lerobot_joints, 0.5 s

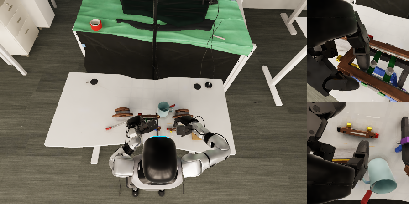R joints -37 -69 68 -1 9 1 1, 259 -148 88, -30 30 -90, 84 53 -10, 62, tips 0 45 133, -3 119 128, -44 44 62. L joints -15 20 -40 -26 67 70 -41, 263 66 122, -6 -32 -94, -100 -4 7, 21, tips 17 -67 129, 16 -92 132, -33 -36 59. Camera -133 37 1129, 50 -3 -87, -1 -100 2
{"right_j1.pos": -37.3, "right_j2.pos": -69.3, "right_j3.pos": 68.1, "right_j4.pos": -0.9, "right_j5.pos": 9.5, "right_j6.pos": 1.4, "right_j7.pos": 0.7, "right_grip.pos": 62, "right_thumb_x.pos": -0.4, "right_thumb_y.pos": 44.7, "right_thumb_z.pos": 133.2, "right_index_x.pos": -3.0, "right_index_y.pos": 119.4, "right_index_z.pos": 128.3, "right_middle_x.pos": -43.6, "right_middle_y.pos": 44.5, "right_middle_z.pos": 62.1, "left_j1.pos": -14.9, "left_j2.pos": 19.6, "left_j3.pos": -39.8, "left_j4.pos": -26.4, "left_j5.pos": 67.3, "left_j6.pos": 70.4, "left_j7.pos": -40.9, "left_grip.pos": 21, "left_thumb_x.pos": 16.8, "left_thumb_y.pos": -66.7, "left_thumb_z.pos": 129.1, "left_index_x.pos": 16.2, "left_index_y.pos": -92.2, "left_index_z.pos": 131.6, "left_middle_x.pos": -32.8, "left_middle_y.pos": -36.5, "left_middle_z.pos": 59.0}

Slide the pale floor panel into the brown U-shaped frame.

{"right_j1.pos": -29.4, "right_j2.pos": -75.9, "right_j3.pos": 67.1, "right_j4.pos": 3.2, "right_j5.pos": 6.7, "right_j6.pos": 3.2, "right_j7.pos": -10.1, "right_grip.pos": 76, "right_thumb_x.pos": -1.3, "right_thumb_y.pos": 40.4, "right_thumb_z.pos": 133.1, "right_index_x.pos": -3.9, "right_index_y.pos": 123.5, "right_index_z.pos": 128.2, "right_middle_x.pos": -43.6, "right_middle_y.pos": 44.5, "right_middle_z.pos": 62.1, "left_j1.pos": -12.1, "left_j2.pos": 27.0, "left_j3.pos": -24.2, "left_j4.pos": -34.6, "left_j5.pos": 51.8, "left_j6.pos": 57.5, "left_j7.pos": -40.5, "left_grip.pos": 30, "left_thumb_x.pos": 16.7, "left_thumb_y.pos": -66.2, "left_thumb_z.pos": 129.2, "left_index_x.pos": 16.1, "left_index_y.pos": -92.7, "left_index_z.pos": 131.8, "left_middle_x.pos": -32.8, "left_middle_y.pos": -36.5, "left_middle_z.pos": 58.9}
